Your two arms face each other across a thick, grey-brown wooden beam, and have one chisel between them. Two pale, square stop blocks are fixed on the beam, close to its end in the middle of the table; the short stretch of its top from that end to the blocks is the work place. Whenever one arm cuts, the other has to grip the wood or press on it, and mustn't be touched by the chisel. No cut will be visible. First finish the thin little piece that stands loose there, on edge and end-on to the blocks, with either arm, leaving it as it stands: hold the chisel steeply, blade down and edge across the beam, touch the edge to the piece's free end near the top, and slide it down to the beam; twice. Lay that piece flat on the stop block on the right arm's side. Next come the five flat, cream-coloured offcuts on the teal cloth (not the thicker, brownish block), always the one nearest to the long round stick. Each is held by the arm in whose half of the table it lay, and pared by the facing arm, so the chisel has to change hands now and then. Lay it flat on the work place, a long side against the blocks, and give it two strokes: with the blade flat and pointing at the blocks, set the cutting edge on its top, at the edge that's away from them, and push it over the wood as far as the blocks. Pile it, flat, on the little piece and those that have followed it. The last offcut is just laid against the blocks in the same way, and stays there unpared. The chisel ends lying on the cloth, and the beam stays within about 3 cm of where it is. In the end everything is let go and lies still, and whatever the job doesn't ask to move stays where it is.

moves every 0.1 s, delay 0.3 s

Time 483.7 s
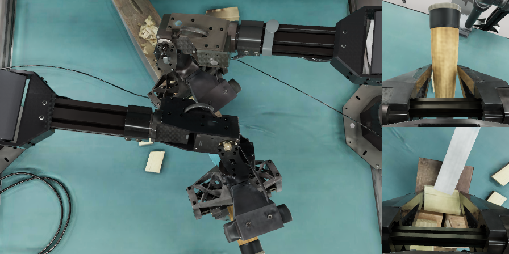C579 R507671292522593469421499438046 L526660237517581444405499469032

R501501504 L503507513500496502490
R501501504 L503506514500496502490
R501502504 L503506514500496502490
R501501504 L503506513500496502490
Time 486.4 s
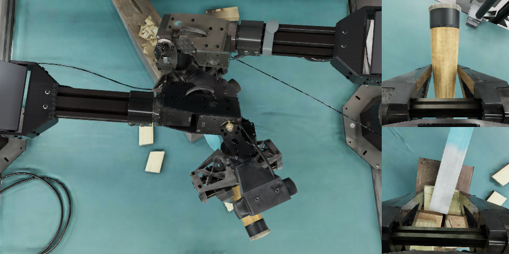C579 R507671292522593469421499438046 L528661245519582446408495461032

R501501504 L506496492
R501501504 L512492482
R500501504 L516487472
R501501504 L516483461500502498490
R501501504 L511489459499495499490
R500501504 L505495462499488501490
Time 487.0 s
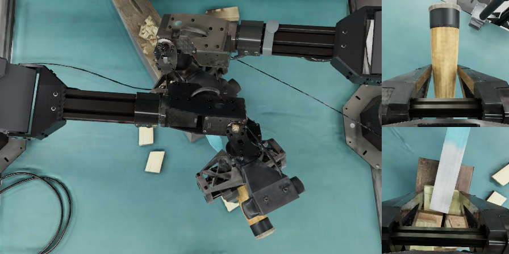C579 R507671292522593469421499438046 L531661245519582447410493457032

R503491499 L499503473501483500490
R506482494 L492508483503482499490
R506470494 L482505493506483494490
R504457493 L475500497508484491490
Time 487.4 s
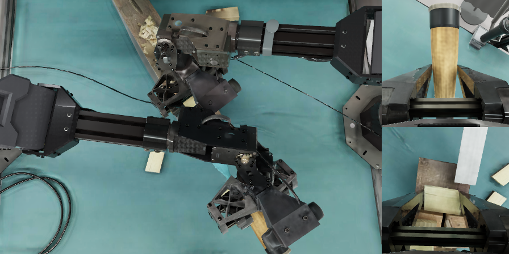C579 R507671292522593469421499438046 L534662235522583449416490447032

R500461491500500503490 L479495496507491492490
R498466493499499504490 L476498495506495493490
R496470496499498503490 L471501496506496493490
R496470499499498503490 L466505497506495493490
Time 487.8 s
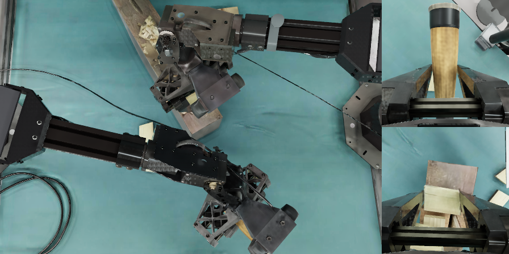C579 R509666293525592470420502441046 L528671235532587462431494428032

R496476496499498503490 L476498494504498493490
R496485498 L476499492503499495490
R495490502 L472504492502498496490
R493493505 L467509493502497497490
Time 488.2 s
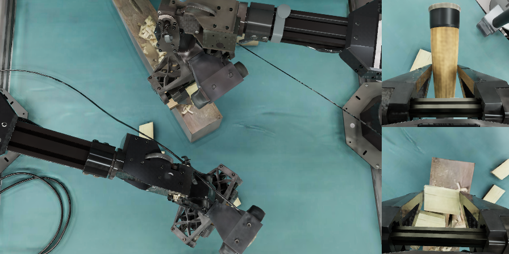C579 R508659295523592470419501441046 L520677237537588471438501422032

R495495502 L477503493501500496490
R495495501 L478505492500499497490
R494495502499497501490 L476509493498497498490
R494495504498497501490 L473513491498497500490
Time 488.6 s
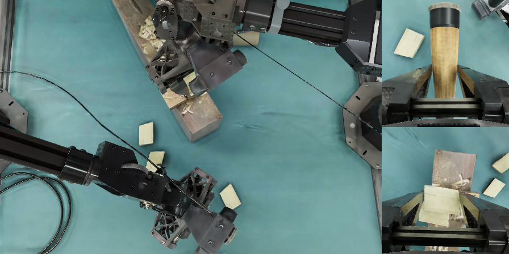C579 R507657299522593469419500442046 L509683236539589476443503418032

R495495501498497501490 L479507491499499499490
R495497500 L486507491499500498490
R495499497499497501490 L491507492
R495500495 L494508494499501498490
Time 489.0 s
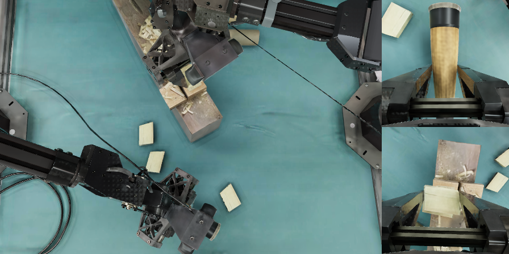C579 R506657304523592469419500441046 L501690237539589477449501414032

R496497493499497501490 L496505493
R497498491499497501490 L496507494
R497499491499497501490 L496510494501503499490
R497499491499498502490 L496513494502503499490
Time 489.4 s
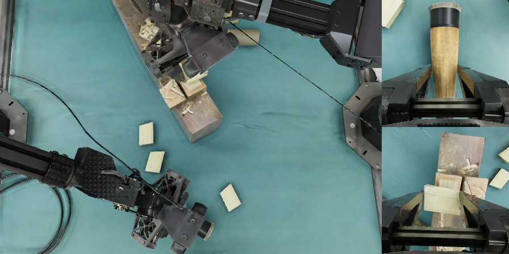C579 R505659306523592469419501441046 L498693236540589477451499413032

R498499490 L496512494502504499490
R499499490 L495511493501504500490
R499499489499497501490 L496507494501504500490
R499501489499497501490 L497505494501503499490
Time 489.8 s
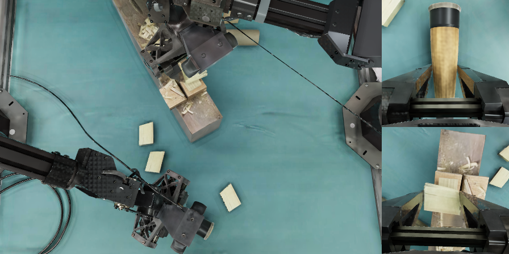C579 R505660307523592469419500442046 L498695236541588477452499412032

R499501489499497501490 L497503494501503499490
R499499489 L497503495502503499490
R499499489 L496504495502503500490
R499499489 L496504495502504500490
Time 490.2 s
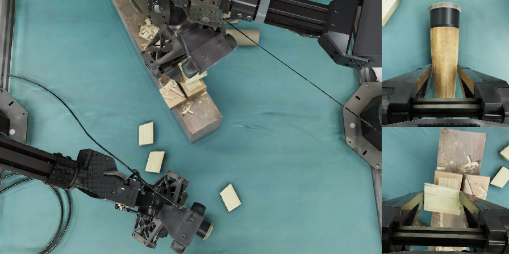C579 R505661307523592468419500442046 L498696236541588476451499413032

R499499489 L496503495
R499499489 L498502497
R499499489 L498502498
R499499489 L498502498
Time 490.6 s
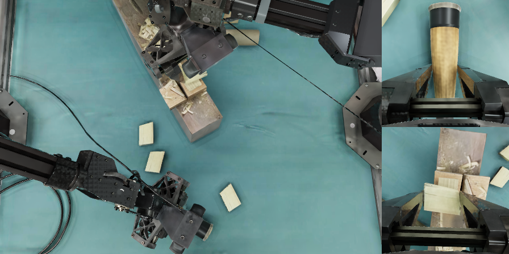C579 R505661307522592468419499441046 L498697235541588477450500413032

R499499489 L498502498
R500499494499497500517 L498501499500501500532
R500499499499497500517 L499500500500501500532
R500499499500498500514 L499500500500500500526
R499497496 L500500501500500501507
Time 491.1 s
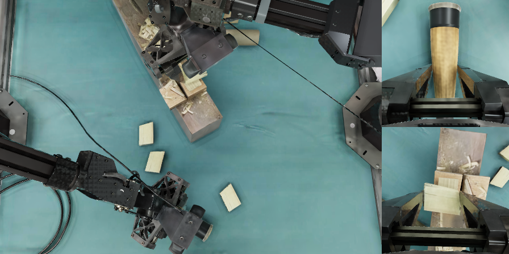C579 R505661307522592468419499441047 L498697235541588477450501414034

R498490491499497501500 L500487502
R498485490499497501500 L501475502
R497474489499497501500 L499462506498495501500
R497466489499497502500 L498454509496490502500
